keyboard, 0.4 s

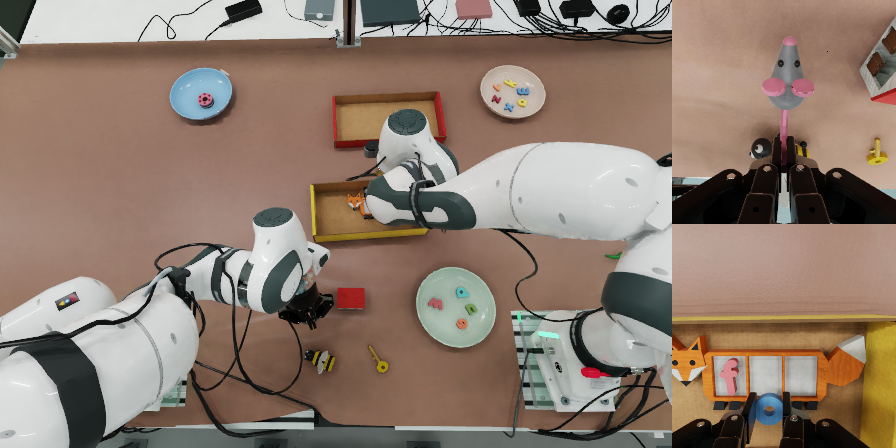R 120 885 364, 0 100 -3, 100 0 5, 25. L -76 870 48, 13 88 -45, 97 -3 22, 6. Camera 938, -2 94 33, 100 2 0

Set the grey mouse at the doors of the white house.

R> r1 x25 L> a1 f15 w1 x6
